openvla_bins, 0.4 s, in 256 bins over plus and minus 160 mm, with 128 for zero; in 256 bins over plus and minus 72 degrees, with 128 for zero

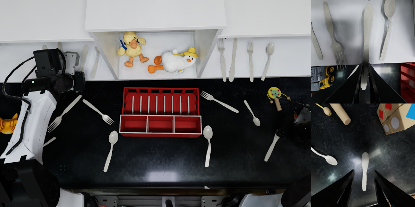R 467 114 791, 5 21 98, 85 51 -15, 39. L -282 -93 786, 5 -23 97, 100 6 -3, 13. Camera 848, -2 -27 -96

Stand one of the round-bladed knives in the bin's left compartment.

128 128 128 128 128 128 107 127 143 109 126 118 135 23
